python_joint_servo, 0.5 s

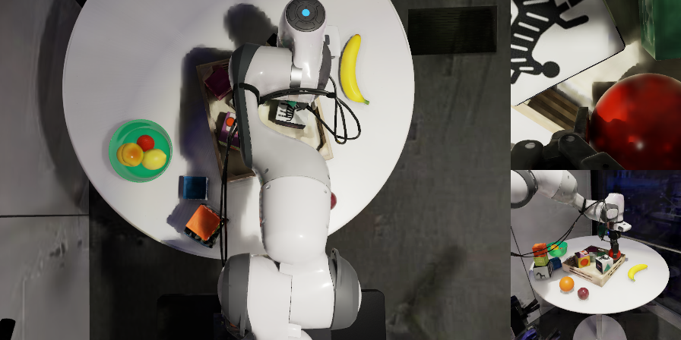R joints -5 49 -1 -70 1 120 38, 761 -68 72, 2 0 -100, 66 75 1, 77. Camera 422 27 1200, 8 0 -100, -2 -100 0
arm.servo_j([-0.081, 0.860, -0.012, -1.214, 0.013, 2.089, 0.656])
arm.gripper.move(0.077)

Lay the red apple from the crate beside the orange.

arm.servo_j([-0.067, 0.527, -0.020, -1.522, 0.016, 2.042, 0.695])
arm.gripper.move(0.037)
